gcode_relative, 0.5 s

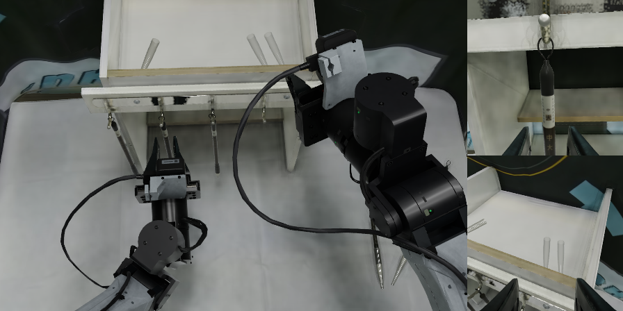R 451 -95 457, 85 39 -35, 42 -91 0, 40. L 441 112 254, 99 8 12, 9 -100 -3, 28. Camera 79 3 1058, 39 0 -92, -1 -100 0

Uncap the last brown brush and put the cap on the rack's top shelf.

T1 G91 G1 X0.0 Y0.0 Z0.0 A0.0 B0.0 C0.0 S40.4
T2 G91 G1 X-25.8 Y0.6 Z-0.2 A0.0 B0.0 C0.0 S27.8
